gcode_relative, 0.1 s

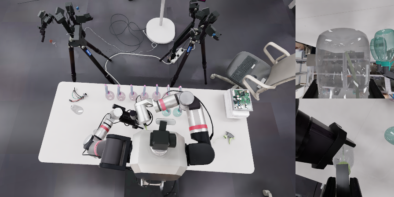R 205 97 280, 0 1 -100, 42 -91 -1, 18. L 203 98 158, -17 -84 -51, 98 -20 0, 65. Camera -6 52 1386, 32 2 -95, 5 -100 0

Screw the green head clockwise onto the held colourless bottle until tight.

T1 G91 G1 X1.2 Y-0.2 Z0.2 A0.0 B-0.1 C-0.3 S2.0
T2 G91 G1 X0.0 Y0.0 Z0.0 A0.0 B0.0 C0.0 S24.2
